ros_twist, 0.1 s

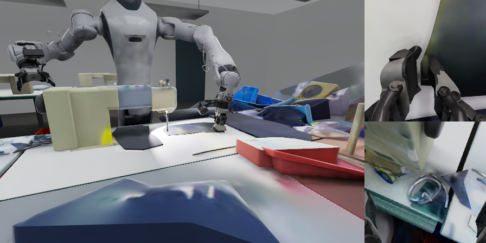R 250 -442 231, 75 32 -59, 38 -93 -2, 121. L 477 315 14, -4 -16 -99, -98 22 1, 8. Camera 1241 -180 308, -89 36 -27, 38 93 0

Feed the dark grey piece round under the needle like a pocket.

right_twist: {linear: {x: 0.000, y: 0.000, z: 0.000}, angular: {x: 0.00, y: 0.00, z: 0.00}}
right_gripper: {position: 0.121}
left_twist: {linear: {x: -0.111, y: 0.059, z: -0.002}, angular: {x: 0.04, y: -0.08, z: 0.63}}
left_gripper: {position: 0.000}
